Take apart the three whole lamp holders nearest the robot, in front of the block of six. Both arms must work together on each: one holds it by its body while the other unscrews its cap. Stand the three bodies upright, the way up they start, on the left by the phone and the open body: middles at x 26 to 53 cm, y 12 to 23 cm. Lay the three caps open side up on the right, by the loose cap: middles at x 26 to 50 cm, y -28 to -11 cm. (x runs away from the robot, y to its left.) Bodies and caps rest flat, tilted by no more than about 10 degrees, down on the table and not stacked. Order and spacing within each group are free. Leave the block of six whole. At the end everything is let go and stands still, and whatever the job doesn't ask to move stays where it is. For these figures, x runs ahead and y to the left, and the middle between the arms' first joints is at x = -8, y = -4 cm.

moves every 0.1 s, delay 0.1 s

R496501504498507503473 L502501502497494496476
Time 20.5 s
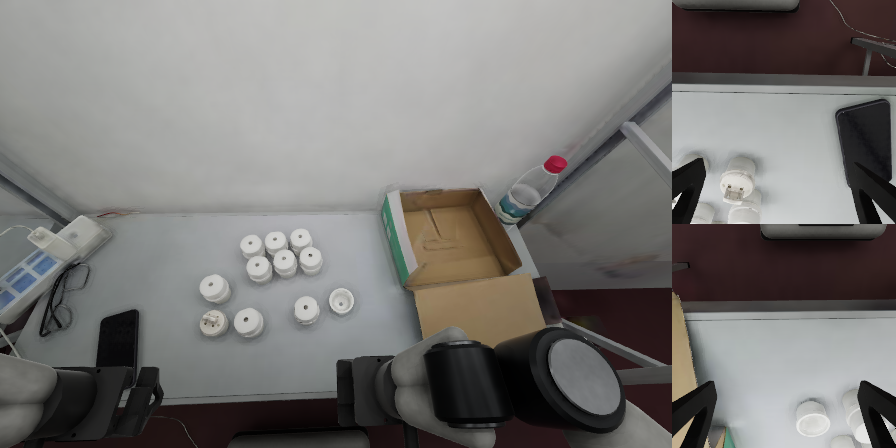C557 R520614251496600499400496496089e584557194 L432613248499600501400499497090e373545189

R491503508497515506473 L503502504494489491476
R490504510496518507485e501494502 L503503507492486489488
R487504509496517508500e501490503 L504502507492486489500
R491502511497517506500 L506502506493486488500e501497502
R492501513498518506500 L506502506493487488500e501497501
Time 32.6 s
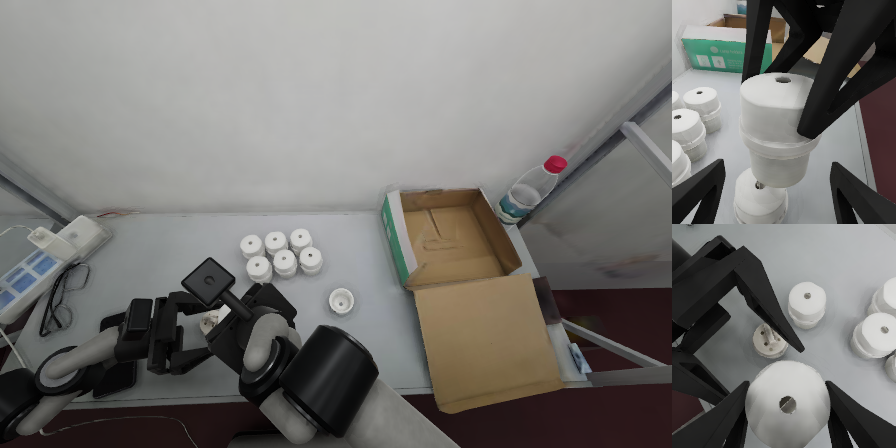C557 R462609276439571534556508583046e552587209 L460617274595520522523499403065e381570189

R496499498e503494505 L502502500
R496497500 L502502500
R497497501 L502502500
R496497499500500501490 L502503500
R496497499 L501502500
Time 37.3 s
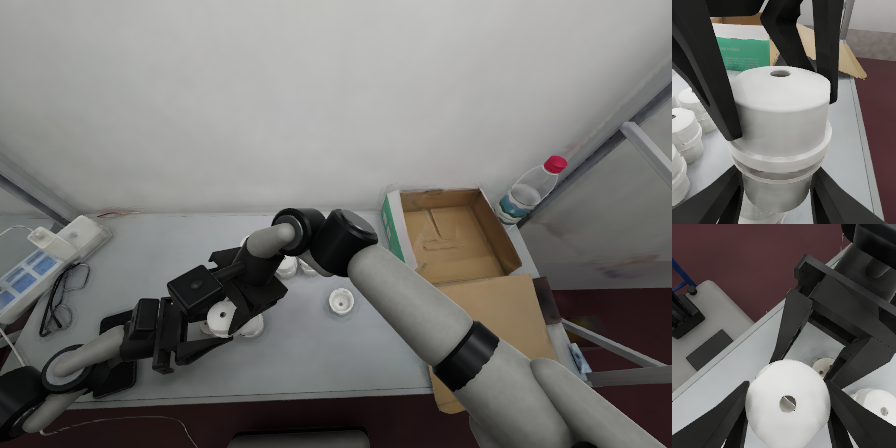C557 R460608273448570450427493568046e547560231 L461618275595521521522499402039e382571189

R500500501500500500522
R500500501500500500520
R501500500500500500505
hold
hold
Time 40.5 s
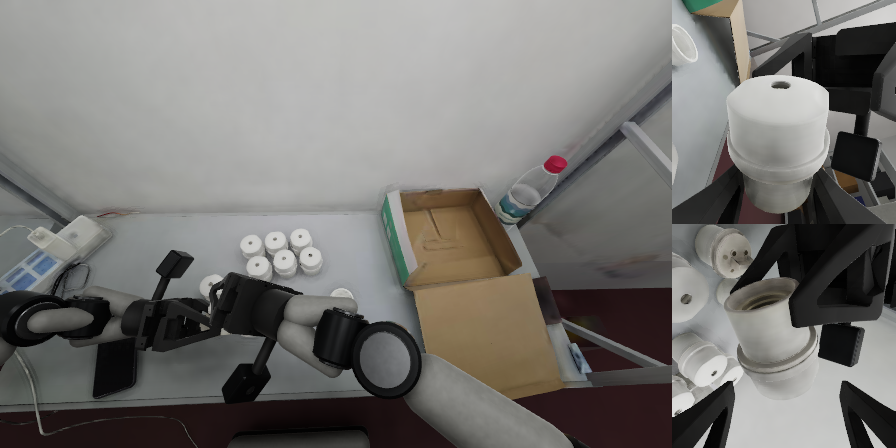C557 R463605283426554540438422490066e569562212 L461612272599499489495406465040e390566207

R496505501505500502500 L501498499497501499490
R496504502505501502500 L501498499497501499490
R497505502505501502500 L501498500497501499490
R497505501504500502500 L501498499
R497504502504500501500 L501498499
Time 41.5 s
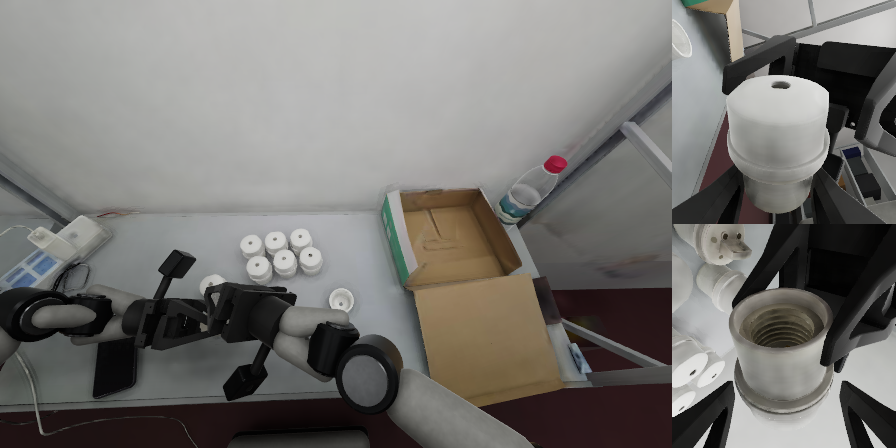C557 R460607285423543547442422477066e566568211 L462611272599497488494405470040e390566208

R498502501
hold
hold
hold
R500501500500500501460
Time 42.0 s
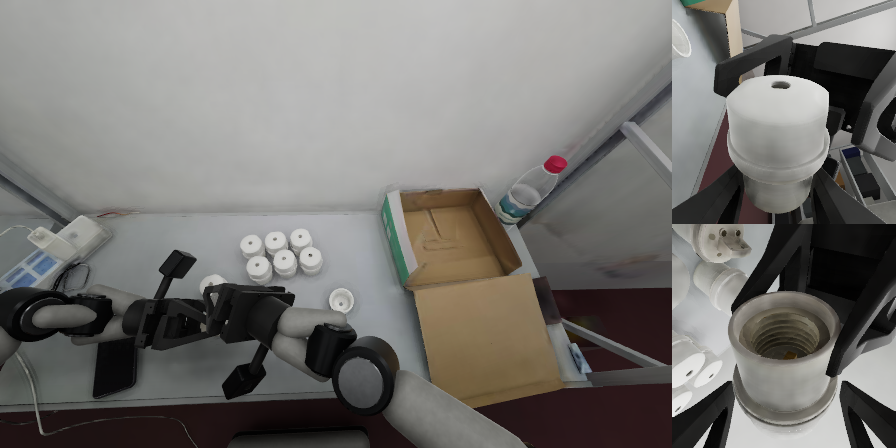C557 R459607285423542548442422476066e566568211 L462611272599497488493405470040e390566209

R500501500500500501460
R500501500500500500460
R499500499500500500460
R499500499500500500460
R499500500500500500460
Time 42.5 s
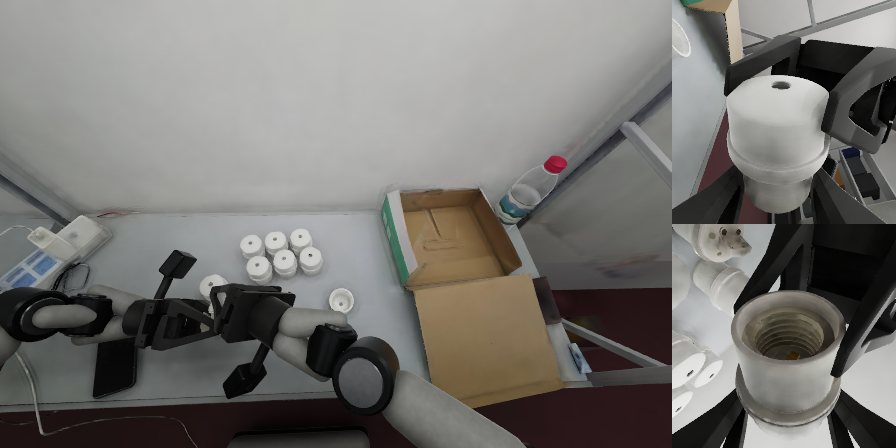C557 R459608285423542548443422476047e565569211 L462611272599497488493405470040e390566209

R500500500500497508490
R500499501501495516490
R499500500500494518490
R499501502500494515490
R499500506500496508490
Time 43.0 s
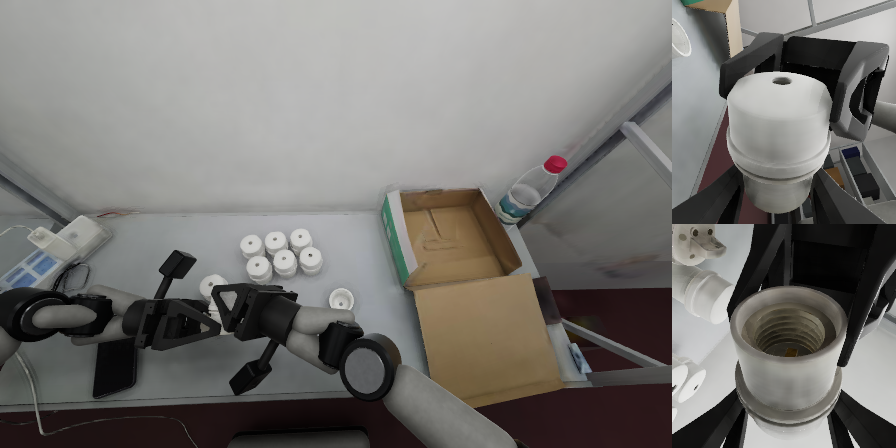C557 R459607286412523542464411472047e563573211 L462611272599497488493405470040e390566209

R500498511
R501495515e493507503
R502496512e494507501
R501496511
R501500510
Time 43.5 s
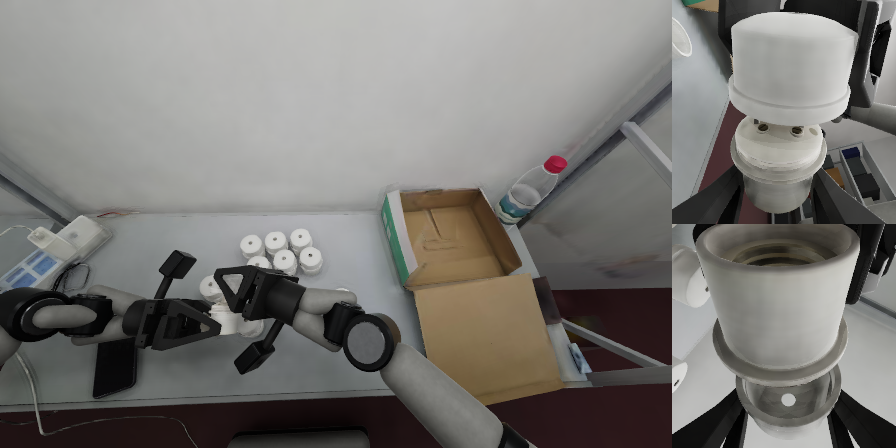C557 R459605291411519541467410471047e560576212 L462611272599497488493405470040e390565208

R508499509495503502490 L495499501502498502490
R513494505493506506490 L490497502505497504490
R516495502492507507490e507508485 L485500503506496505490
R518503500490508507490e507510482 L483502506507495506490
R517506497489507507490 L485501508507495506490
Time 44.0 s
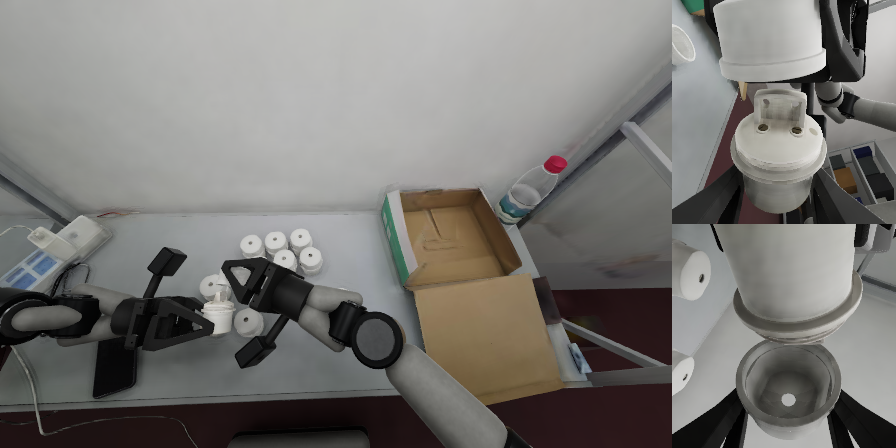C557 R464603294413516547474405485047e561578209 L458609273600503491499407462040e387563206

R516504497491507506490 L487502507506495505490
R517503499491507506490 L487503509506495505490
R518502500491507507490 L487505510506496505490
R518504500491507507490e505506484 L487504510507496506490
R517505499491507507490e505508483 L487505510507495506490
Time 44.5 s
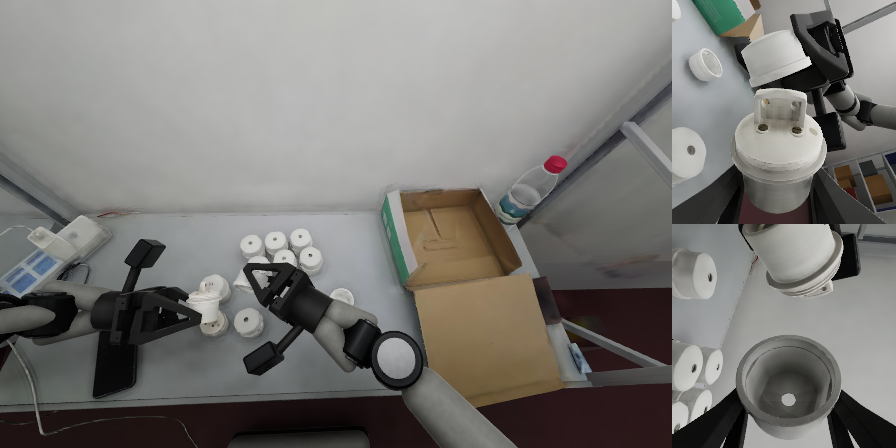C557 R470605292416514553485401502047e565580203 L454608276600510498508412454040e384561204

R516506497490507507490 L487506511507495506490
R515506497490507506490 L488507511506496506490
R516505499491507506490 L489507510506496506490
R516505499491507507490 L489507511507495506490
R516506498491507507490 L489507511507495506490
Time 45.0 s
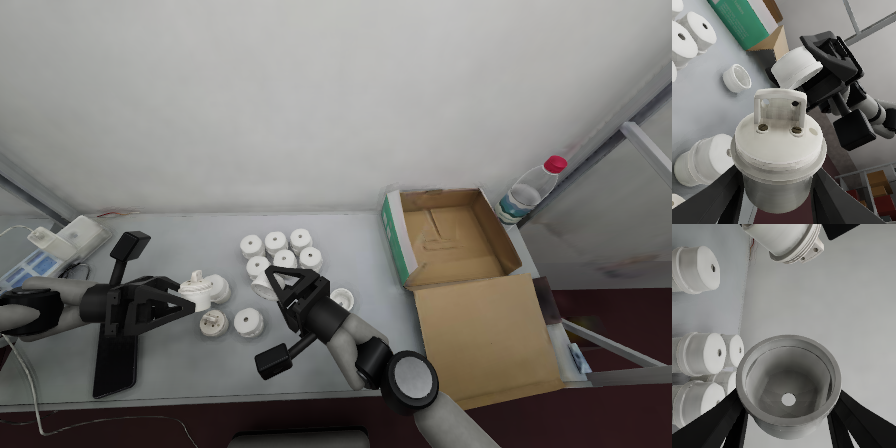C557 R478608291422513562501402522047e567582196 L449610282598519507519419444040e383559202

R516506498491507507490 L489509511507496506490
R516505499491507507490e503504486 L489508512507496506490
R516505498491507507490e502505486 L489508512507495506490
R514507497491507507490 L488509512506495506490
R514508496490506507490 L489509511506496506490
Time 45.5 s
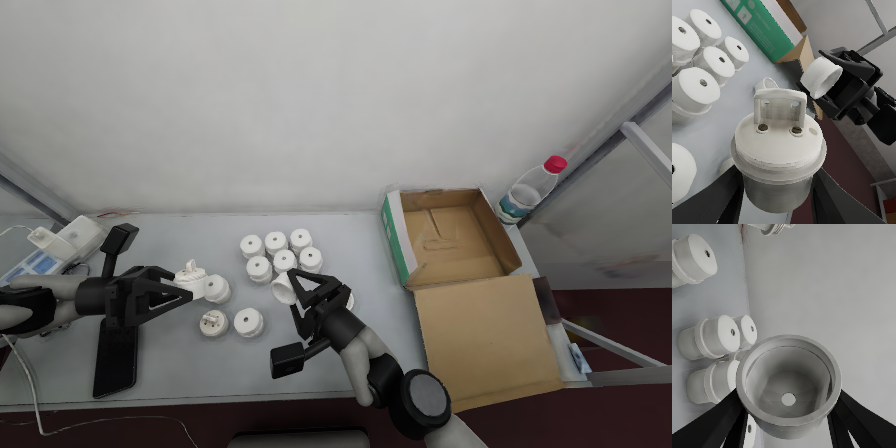C557 R485611290429514569518409536047e569583190 L445612287595526515529428437040e382559201

R515506498491507507490 L490509512507496506490
R515506499492507506490 L490509512507495506490
R514507497491507507490 L490510512506495506490
R515506498491507507490 L490510511506495506490
R514505498492507507490 L490509512507495506490
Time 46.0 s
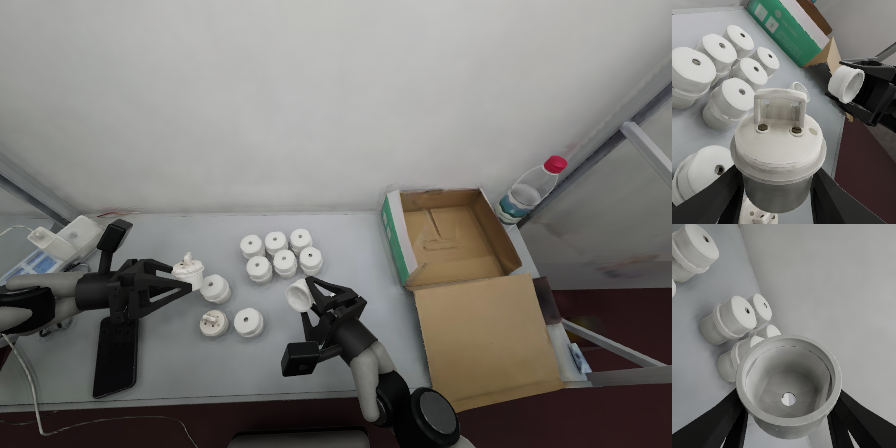C557 R491615289435518574532418548047e571584186 L441614292592531523539437432040e382560201

R515505499492507508490e501503488 L491510512507496506490
R514505498492507508490e500504488 L491510511507496506490
R513507497491507507490 L492509512507495505490
R512507496491506508490 L491511512507495505490
R514507498492506507490 L492511511506496505490
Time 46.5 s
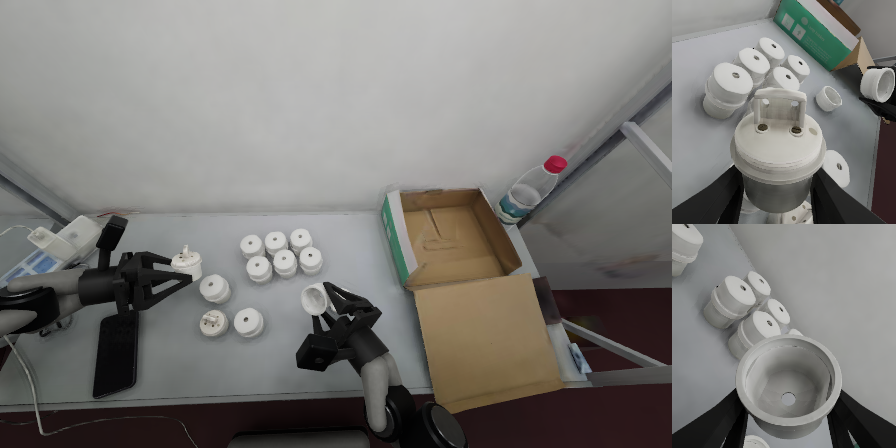C557 R497618288442521578549432555047e571585181 L438617297587536533548450428040e383562200

R514508498491506507490 L491512511506495505490
R513506498491507508490 L490511512507495506490
R513506499492507507490 L491512511507495506490
R513507498492507507490 L491512511506495505490
R514507498492507507490 L491513511506495505490
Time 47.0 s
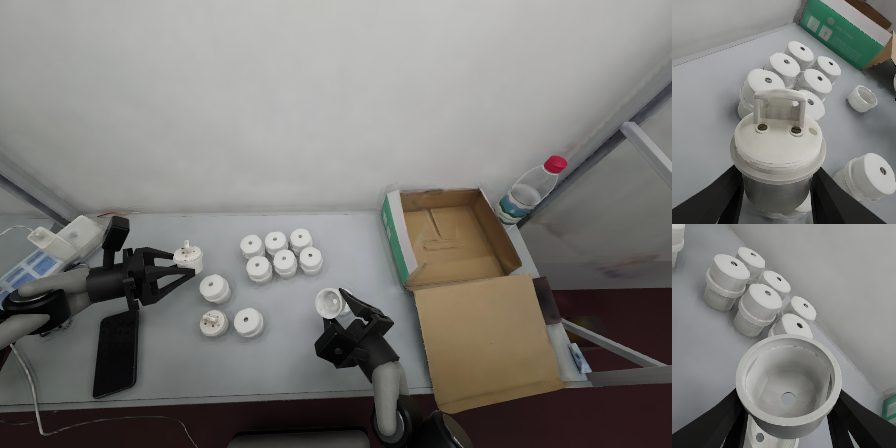C557 R503623287448528580563449559047e572584178 L436621302582539542556462426040e384565200

R513506499492507507490e498503491 L491513511506495506490
R512507499492507507490e497505491 L492513510507495505490
R510508498491507508490 L492513510507495505490
R509508497491507508490 L491515508506495505490
R510507499492507508490 L492514508506495505490
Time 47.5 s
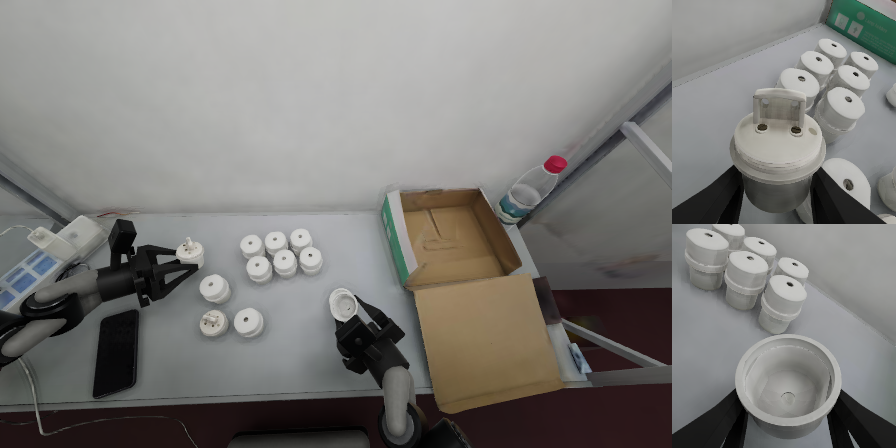C557 R509628286454535582576467557047e572586174 L433626307576540551563476426040e386569200

R510508499492507508490 L492514509507495505490
R511508499492507508490 L493514508507495505490
R508504500496504504490 L494510504503496504490
R507504500496504503490 L494510503503497503490
R508506500494506505490 L494511505505496504490
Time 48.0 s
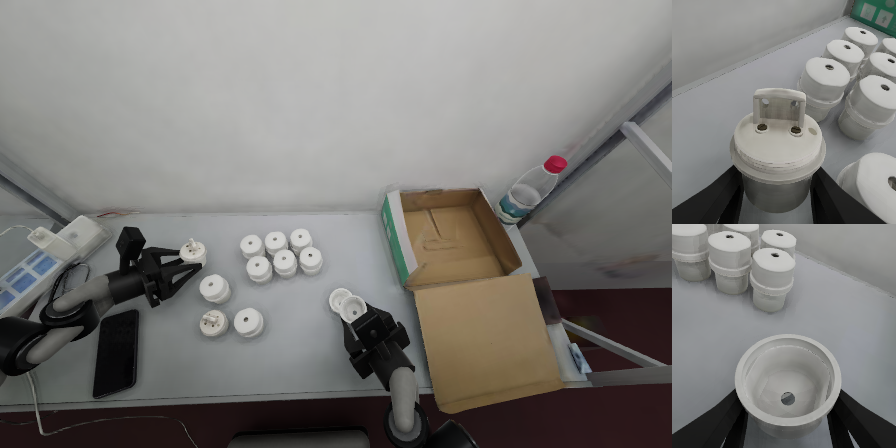C557 R513633284457542580584485552047e571587172 L432631310570540559568488428039e389573200

R509507501494506506490 L494512505505496504490
R508506501495505505490 L495513503504496504490
R507504501497504503490 L494509502502497503490
R505504501498502501490e495506496 L495507502
R505505501499502501490e494506496 L495508502501498501490
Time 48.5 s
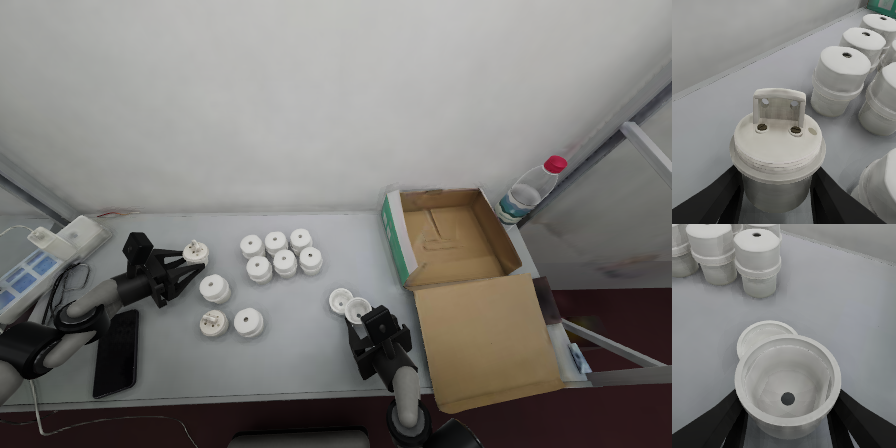C557 R516636284461546580588495547047e570588171 L431635312565540564572495430039e390576200

R504506500 L496509502
R502506500499500501490 L497508501502499501490
R502503501 L496509500
R501501502500500501490 L495508500
R501502502 L496508500
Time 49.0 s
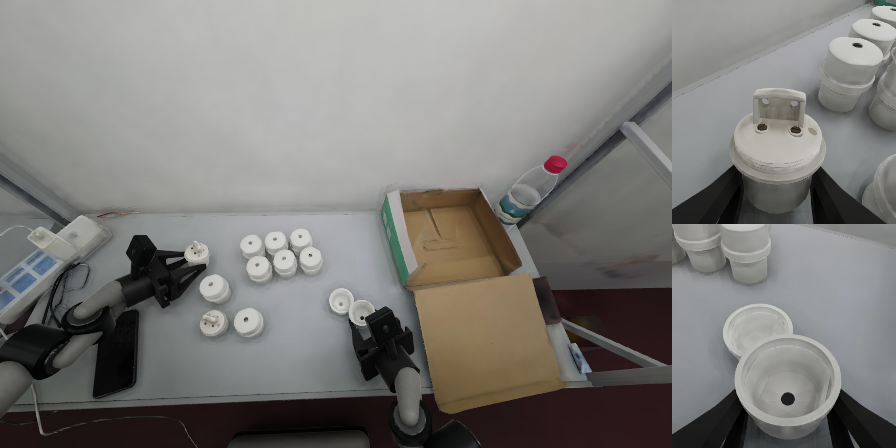C557 R517639284462547579589496545047e568590170 L430637312564539566572497431039e392577201

R502502502500501502490 L497507500501499501490
R502501502 L497507499
R501501502 L496508499
R501502501500500501490 L496508500500499502490
R501502501 L497507500
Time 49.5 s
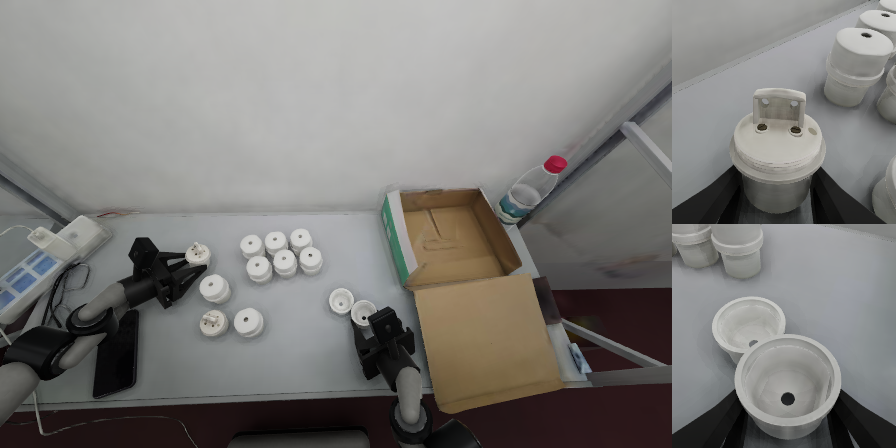C557 R518641284463547580590497544047e567591170 L430639313564539567573498432039e393579201

R501502501500500502490 L497507500
R501503501 L496507500501499501490
R501503501499500502490 L497507500
Re496504498 L497506500
Re496503498 L497505499
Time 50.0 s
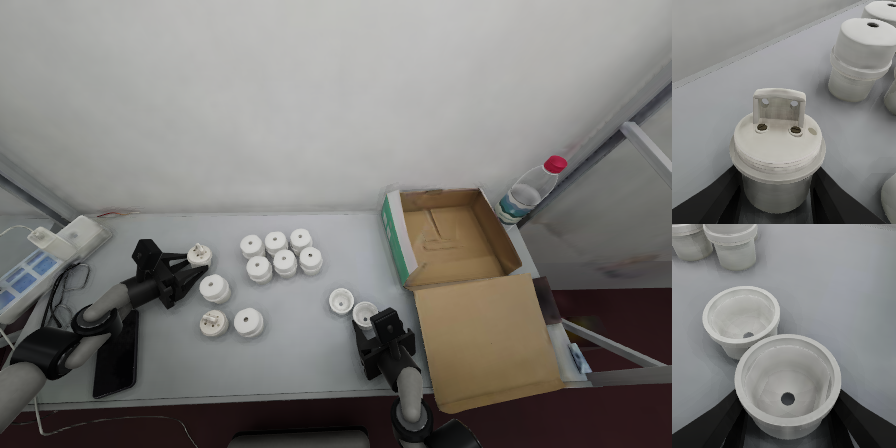C557 R519643284462548579590499543047e567591170 L430641313563539567573499432039e395580202

L497503499
R501498501 L497503498
R501498501 L497503498
R501498501 L497502499
L498502499
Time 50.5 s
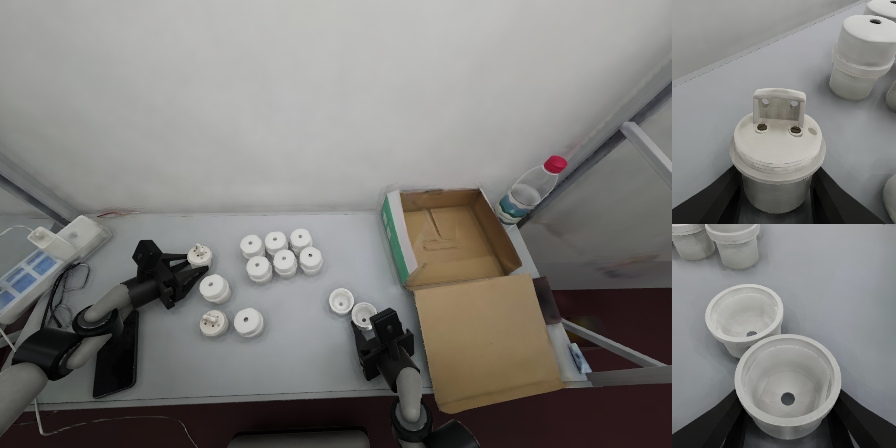C557 R519644284462548579590501543047e566592169 L430641313563539567573499432039e395580202

L498502499
L499502499
hold
hold
hold
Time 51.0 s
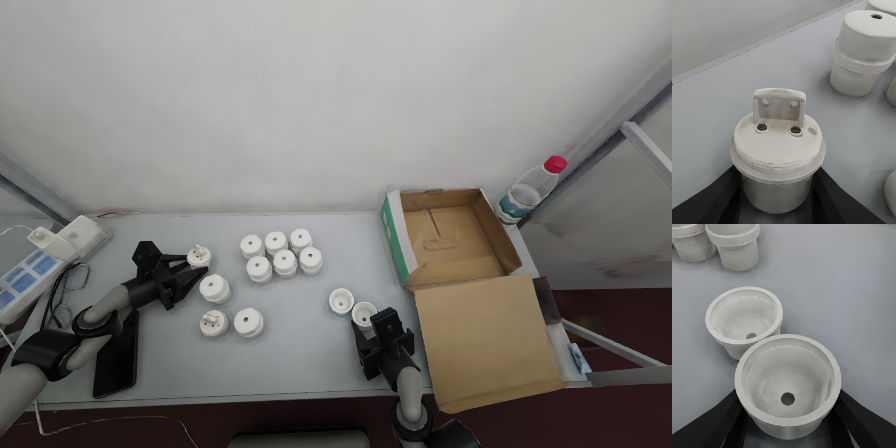C557 R519643284462548579590501543047e566592169 L429642313563539567573499432039e395580202

R500500500500500500516 L500500500500500500522
R500500500500500500516 L500500500500500500522
R499500500500500500514 L500500500500500500520
hold
hold
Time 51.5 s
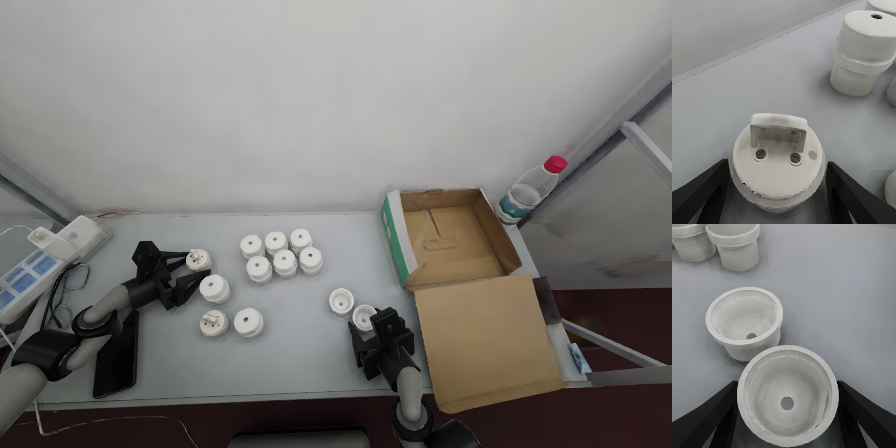C557 R519643284462548579590501543060e566592169 L429642313563539567573499432060e395580202

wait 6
R500494500 L500495500
R500488500 L500490500
R499484500 L500486500
R501487500 L500485501
R501488499 L499486501
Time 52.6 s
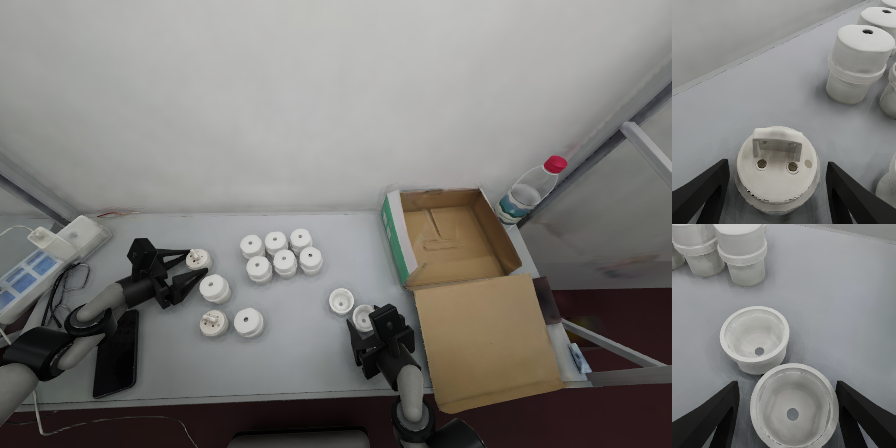C557 R517638284460547579589501545060e567591169 L429638313563539567573500431060e393579201

R501487500 L501487500
R501486500 L501487500
R501491499 L501491501
R500492499 L500490501
R497492498499500499500 L501488500
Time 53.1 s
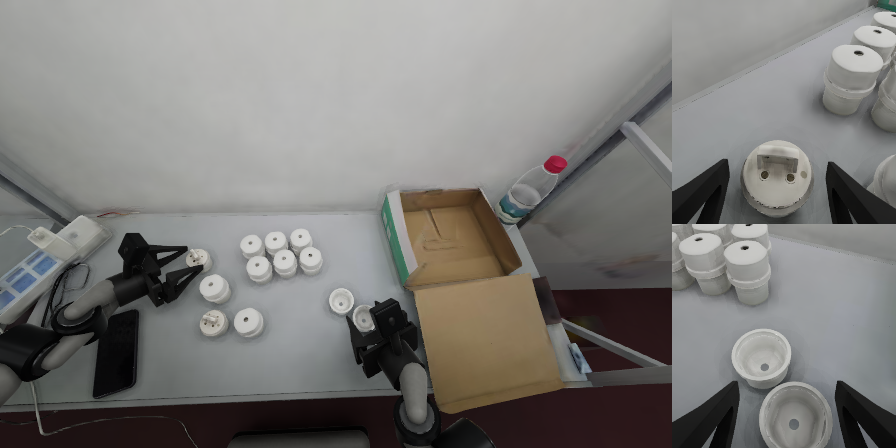C557 R517632284460547579589500545060e569589169 L429633312563539567573499432060e390576199

R496487500499499499500 L501485500
R497486501499499499500 L501485501
R498484502500499498500 L501486500
R497484502500499498500 L502486500500500500500
R497485502499499499500 L501486500
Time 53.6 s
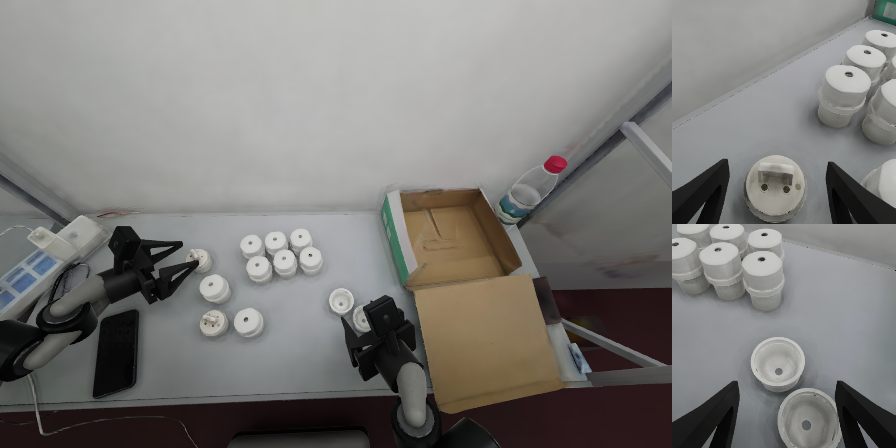C557 R514626283459550576588500547060e570588171 L429627312563539567573499431060e387572198

R499489502 L501490500
R497490503500499499500 L501490498500501500500
R493491501499498498500 L502490496500502499500
R491487502499497498500 L503487496500503499500
R489488501498497499500 L504486496500504499500
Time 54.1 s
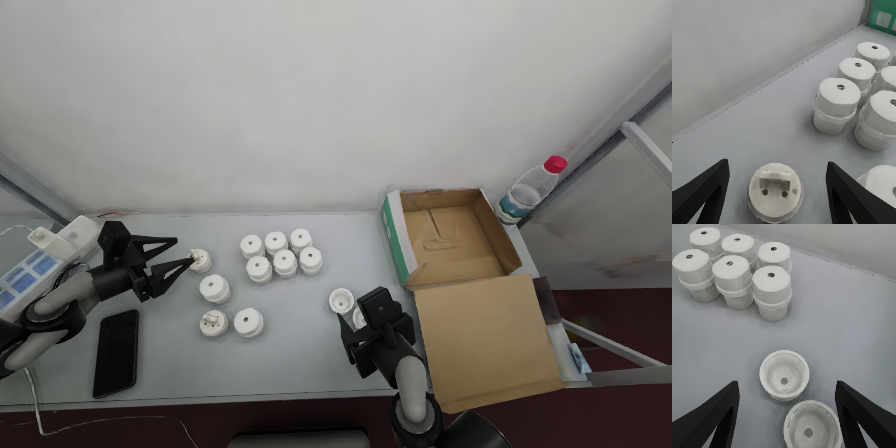C557 R511621283457553574586499551060e571586174 L429622311565539566571500430060e384569197

R490489501498497498500e499500509 L504484496501504498500
R489488501499497498500 L504485495501504498500
R490489502499497499500 L504487495501503499500
R489491502499497499500 L505491493501503499500
R487492502499497499500 L505493490500504498500
